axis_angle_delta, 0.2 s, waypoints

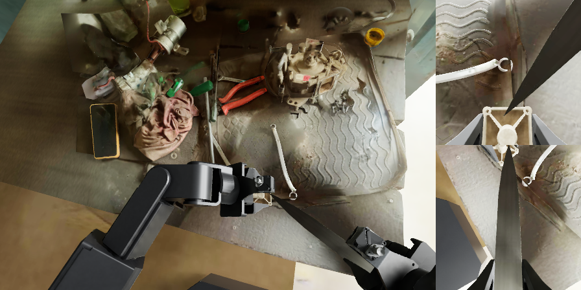R 445 -149 141, 23 43 -87, 86 -51 -2, 24. L 524 8 41, 11 -65 -75, -99 -17 0, 41. Camera 455 -18 574, 29 26 -92, 21 -96 -20

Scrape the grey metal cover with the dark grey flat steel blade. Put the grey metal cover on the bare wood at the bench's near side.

right position: 0.4 -1.3 0.4; rotation: -0.96 -0.28 -0.03 2.1; gripper: 0.8
left position: 0.5 -0.6 0.5; rotation: -0.71 -0.60 -0.38 0.4; gripper: 3.0
